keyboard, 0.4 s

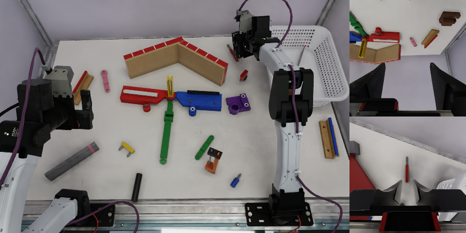R 229 872 798, -25 64 72, 94 -2 35, 34. L -299 680 403, 7 66 75, -100 0 9, 88. Camera 929, -3 87 50, 100 3 0

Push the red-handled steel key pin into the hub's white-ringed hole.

R> d2 f14 x1
